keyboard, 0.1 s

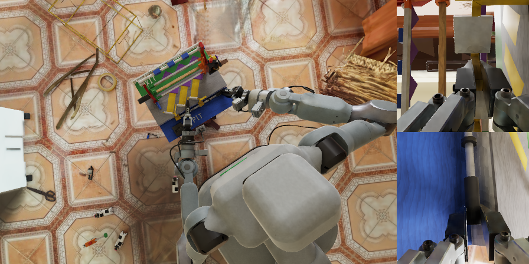R 114 1224 253, -75 61 27, -36 -70 61, 14. L -46 1165 193, 0 -1 100, -1 100 1, 8. Camera 1533, 0 100 5, 100 0 0

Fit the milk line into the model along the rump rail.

R> a1 s1 x3 L> x8
